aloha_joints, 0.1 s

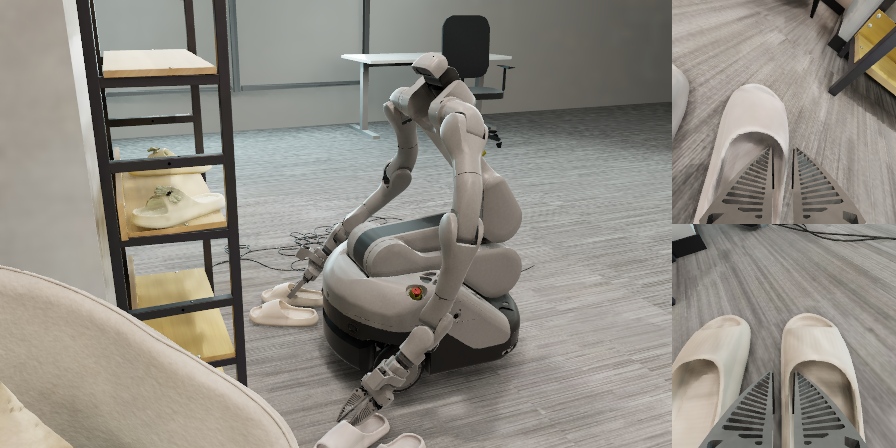R joints -70 -19 8 -63 36 -9 0, 341 -484 54, 59 -20 -78, -44 -89 -10, 25. L joints 29 41 104 -52 -135 -33 -14, 416 352 50, 70 -5 -71, 37 -83 43, 25. Base. Head 0 43. Camera 914 1666 1174, -32 -88 -34, -94 34 0
[0.500, 0.720, 1.820, -0.916, -2.358, -0.569, -0.246, 0.21, -1.228, -0.323, 0.135, -1.095, 0.628, -0.157, -0.001, 0.21, 0.000, 0.000, 0.000, 0.000, 0.758]

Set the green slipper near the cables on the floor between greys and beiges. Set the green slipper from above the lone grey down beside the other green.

[0.493, 0.772, 1.832, -1.017, -2.336, -0.599, -0.212, 0.23, -1.272, -0.324, 0.144, -1.185, 0.638, -0.197, -0.030, 0.22, 0.000, 0.000, -0.001, 0.000, 0.758]
